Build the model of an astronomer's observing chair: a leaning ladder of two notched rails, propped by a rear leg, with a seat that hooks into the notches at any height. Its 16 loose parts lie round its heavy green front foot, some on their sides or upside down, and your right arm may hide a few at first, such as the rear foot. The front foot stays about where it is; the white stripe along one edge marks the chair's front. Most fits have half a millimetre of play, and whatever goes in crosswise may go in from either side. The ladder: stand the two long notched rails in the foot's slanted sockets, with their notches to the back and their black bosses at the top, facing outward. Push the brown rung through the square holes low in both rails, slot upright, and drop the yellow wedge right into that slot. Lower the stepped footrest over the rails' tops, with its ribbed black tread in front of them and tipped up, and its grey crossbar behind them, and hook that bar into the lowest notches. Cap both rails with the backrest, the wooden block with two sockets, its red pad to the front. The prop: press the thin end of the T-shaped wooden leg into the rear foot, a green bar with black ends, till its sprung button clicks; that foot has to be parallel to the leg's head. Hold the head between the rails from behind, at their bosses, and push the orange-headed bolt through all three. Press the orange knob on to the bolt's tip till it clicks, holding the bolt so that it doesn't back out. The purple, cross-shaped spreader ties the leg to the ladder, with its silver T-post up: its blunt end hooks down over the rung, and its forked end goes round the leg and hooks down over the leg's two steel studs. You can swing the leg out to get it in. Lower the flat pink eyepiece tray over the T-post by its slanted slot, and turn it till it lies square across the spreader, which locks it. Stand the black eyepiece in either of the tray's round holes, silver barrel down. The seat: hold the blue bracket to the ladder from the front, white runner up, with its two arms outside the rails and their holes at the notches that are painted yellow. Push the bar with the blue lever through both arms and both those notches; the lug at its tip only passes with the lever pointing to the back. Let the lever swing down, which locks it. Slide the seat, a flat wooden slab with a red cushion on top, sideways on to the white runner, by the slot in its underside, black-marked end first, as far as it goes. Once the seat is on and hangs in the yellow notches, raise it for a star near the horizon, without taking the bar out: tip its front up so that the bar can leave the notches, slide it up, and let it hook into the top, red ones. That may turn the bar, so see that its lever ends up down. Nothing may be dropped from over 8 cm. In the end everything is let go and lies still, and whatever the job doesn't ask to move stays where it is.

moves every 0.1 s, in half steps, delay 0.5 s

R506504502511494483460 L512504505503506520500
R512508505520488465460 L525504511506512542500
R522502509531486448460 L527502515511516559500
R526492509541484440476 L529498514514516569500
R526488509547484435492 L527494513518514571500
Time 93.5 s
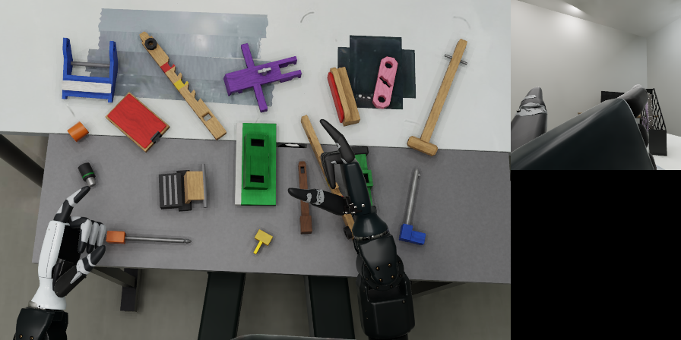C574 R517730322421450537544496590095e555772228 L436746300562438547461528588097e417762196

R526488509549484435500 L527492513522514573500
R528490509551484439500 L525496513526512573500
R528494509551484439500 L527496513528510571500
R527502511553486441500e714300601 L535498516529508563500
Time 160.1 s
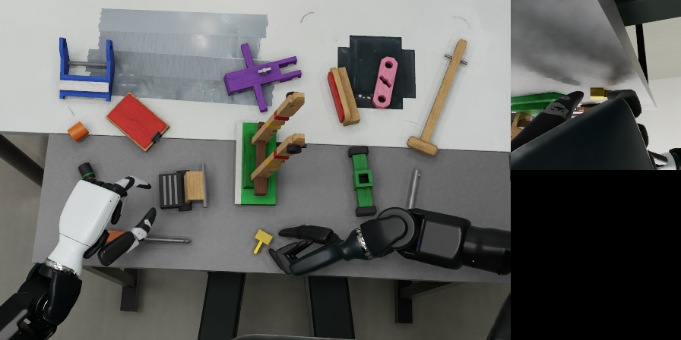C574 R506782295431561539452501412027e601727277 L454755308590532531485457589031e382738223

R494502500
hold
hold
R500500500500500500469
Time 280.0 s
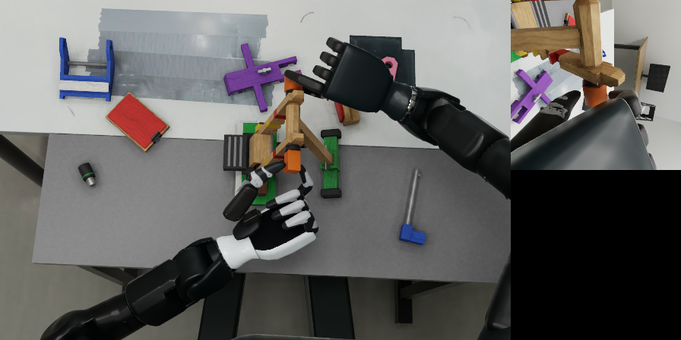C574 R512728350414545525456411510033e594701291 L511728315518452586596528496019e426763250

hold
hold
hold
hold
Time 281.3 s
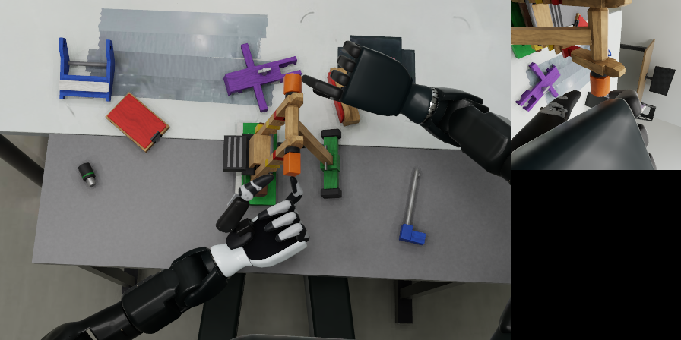C574 R521727347420554527445417503033e600696288 L506735311516439578593535509026e422764245

R514616535533498446500 L422508504553472551500e447472477
R502606536528498454500e455554522 L426508504551472551500e454476472
R494598536522500461500e451560521 L426510508547472552500
R486578535513500475500 L436510503547474554500
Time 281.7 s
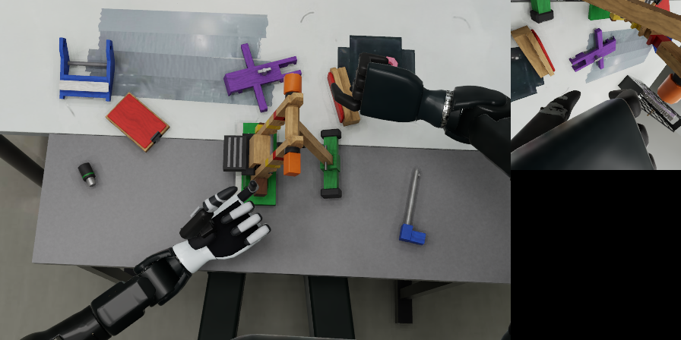C574 R534742352449572548415450484033e603690287 L491738309524418552574550545026e411760241

R480562533507498486500 L440508505547474556500e464476470
R483536519504498492500 L446510505545476558500e472484463
R488518503 L446512507543474556500
R494506496e502514496 L454514502539474558500
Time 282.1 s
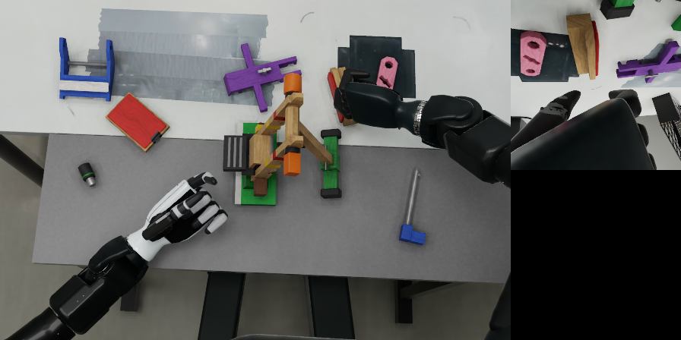C574 R538763361478572565403490477033e595696291 L478740309548416524544548576026e400754237

Re508514494 L460514500539476560500
R504504500 L466514498539478562500e480484465
R506506500 L470518498537478562500e486490465
L472518499535478560500
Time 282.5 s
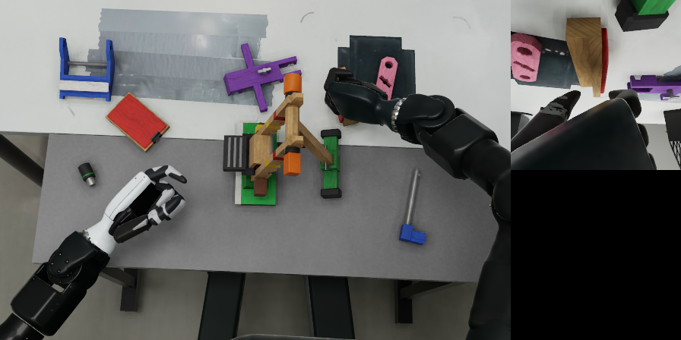C574 R535772366484571569403500478033e587704294 L467743309578438508513529595026e393749233

L480522495533480560500
L482520495531482556500
L486520493527484551500
L486518493520486541500
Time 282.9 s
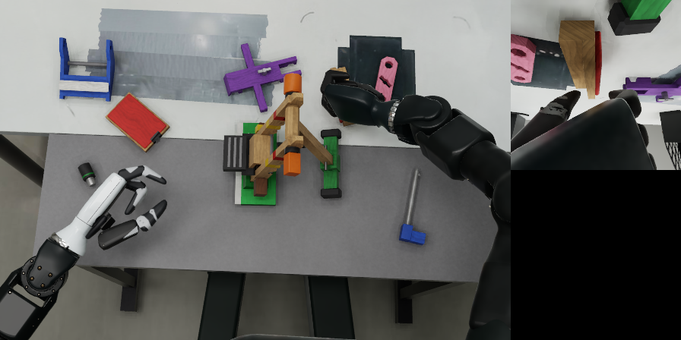C574 R535773366484571569403501476033e588705293 L460747309597477509490499599026e387744228

L487516491516490533500
L496510492507496518500
Re506508496 L502502496e504506492
Re506508496 Le506508494
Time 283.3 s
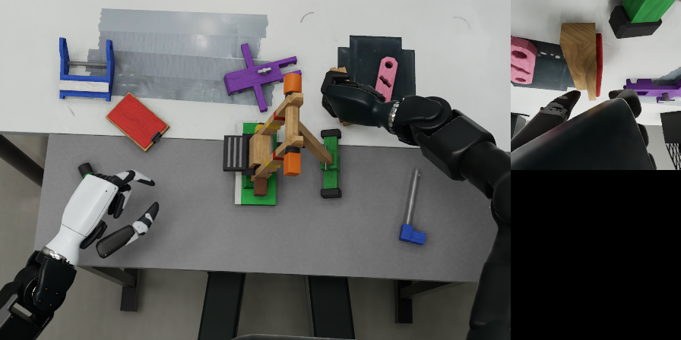C574 R535773366484571569403501476033e588706293 L456752309596517523483468593026e384741223

hold
hold
hold
hold
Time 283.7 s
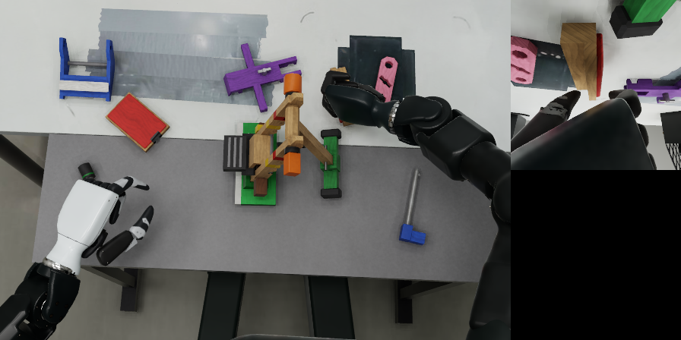C574 R535773366484571569403501476033e588706293 L454755308589534530486457589026e383740221

hold
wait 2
R502504496492500498495
R504508494482500495495
R502504494478500495500
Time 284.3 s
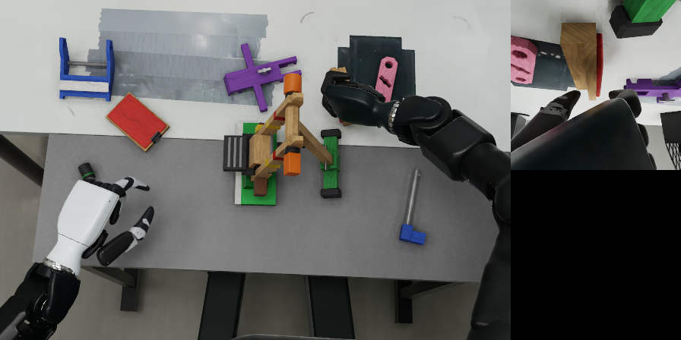C574 R535773366484571569403501476033e588707293 L454755308589534530486457589026e384740221

R496498496478500495500
R494500494478498497500
R494502494480498497500
R496494496488500497500
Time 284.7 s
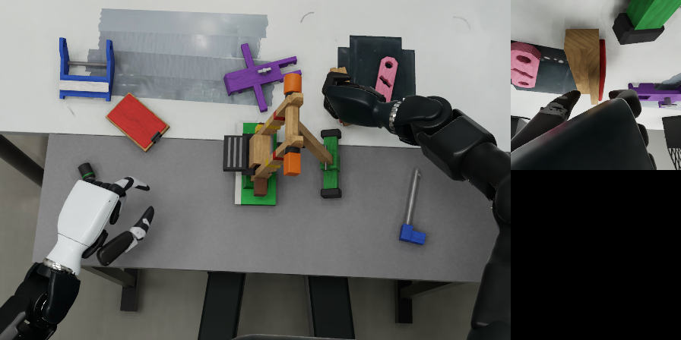C574 R536775365486574565403501477033e588707293 L454755308589534530486457589026e384740221

R496486496
R496492500
R498504504
R498510506
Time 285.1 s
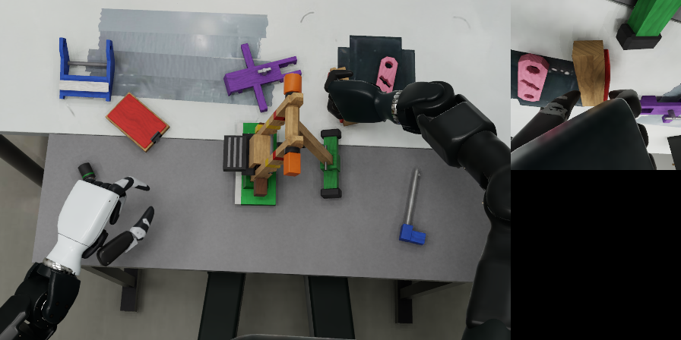C574 R538776363489585552403501478033e585705295 L454755308589534530486457589026e384740221

R492514502e480502505
R490516501e480502505
R492510502
R490504503
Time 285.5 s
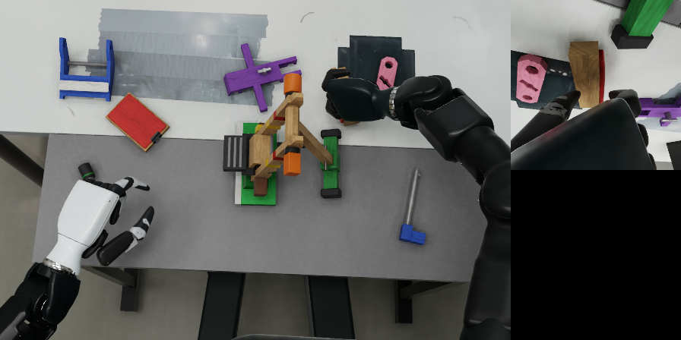C574 R537775363490587549403501477033e583704296 L454755308589534530486457589026e384740221

R490500501
R492500498
R494500496
R494500496
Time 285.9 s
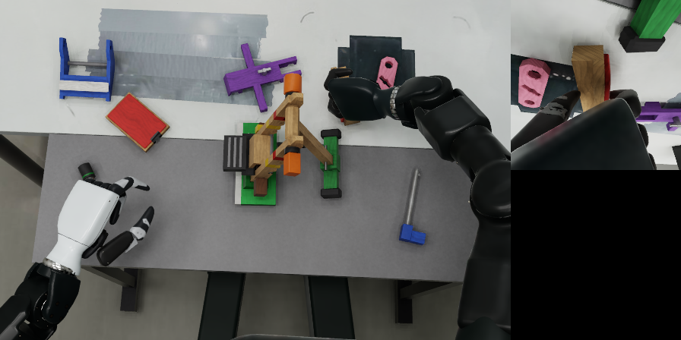C574 R538778364491587549402502478033e581705296 L454755308589534530486457589026e384740221

R494500498
R496500498
R496500498
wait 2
R496500498500498500468
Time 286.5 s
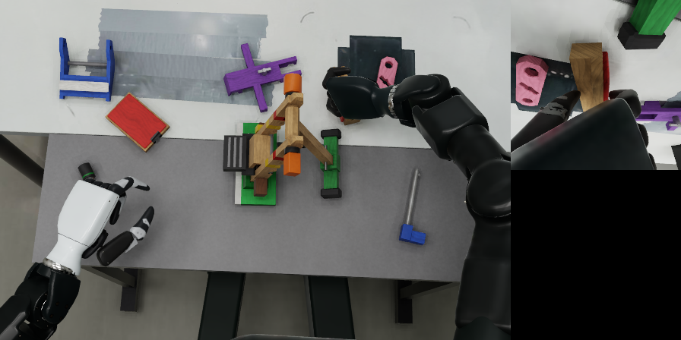C574 R537778364491587549402502478033e579705296 L454755308589534530486457589026e384740221

R494498498500500500468
R496498500502500500491
R498498500500500500491
R502498502500500500491
R504498504
R504498504
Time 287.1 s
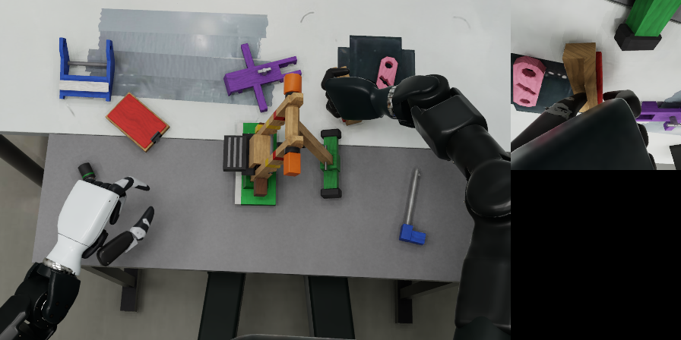C574 R537778364490587549403501477015e579705296 L454755308589534530486457589026e384740221

R504498504
hold
hold
R502460502502504502491
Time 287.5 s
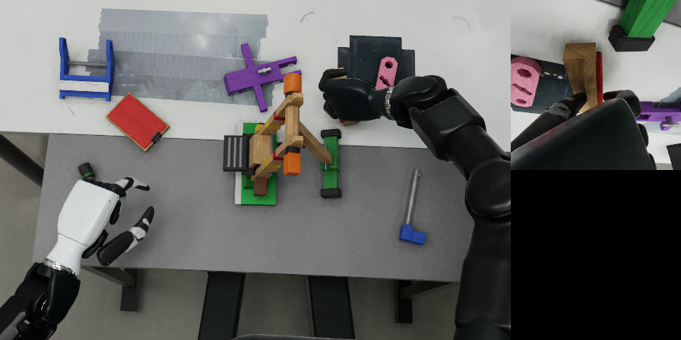C574 R535778363489587549403501477015e579705296 L454755308589534530486457589026e384740221

R500422504502506506491
R496376498505518522491
R496350496510532534491
R495348478506530534491
R494352468501524528491
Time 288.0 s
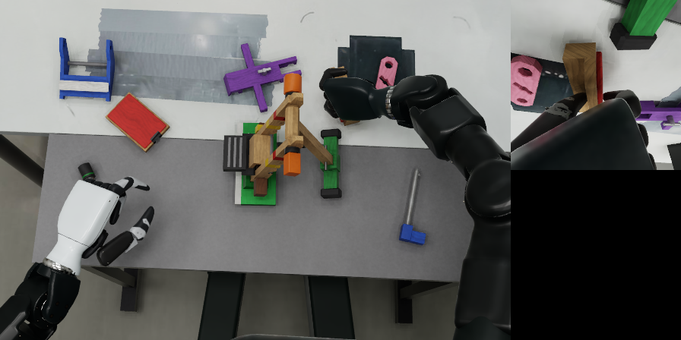C574 R536778363489587549403501477015e580703296 L454755308589534530486457589026e384740221

R486350463499516520491
R480350459499512514491e534406468
R474352455500506508491
R467352450502502502491
